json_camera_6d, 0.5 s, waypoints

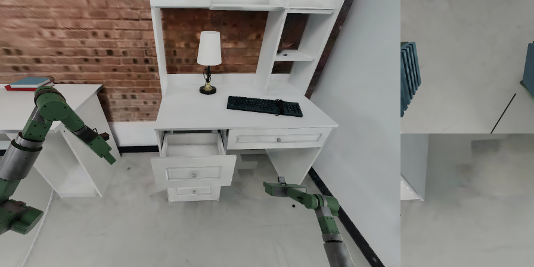R 380 265 895, -3 8 100, 100 5 3, 86. L -355 88 655, 12 65 75, 81 38 -46, 59. Base. Camera 543, 1 -79 -62
{"right": {"position": [0.380, 0.265, 0.895], "rotation": [0.050, -0.995, 0.087, 0.998, 0.053, 0.029], "gripper": 0.086}, "left": {"position": [-0.355, 0.088, 0.655], "rotation": [0.578, -0.663, 0.476, 0.806, 0.375, -0.457], "gripper": 0.059}, "base": [0.000, 0.000, 0.000]}

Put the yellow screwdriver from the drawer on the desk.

{"right": {"position": [0.381, 0.265, 0.895], "rotation": [0.051, -0.995, 0.087, 0.998, 0.053, 0.027], "gripper": 0.086}, "left": {"position": [-0.355, 0.088, 0.655], "rotation": [0.578, -0.663, 0.476, 0.806, 0.375, -0.457], "gripper": 0.057}, "base": [0.019, -0.016, -0.044]}
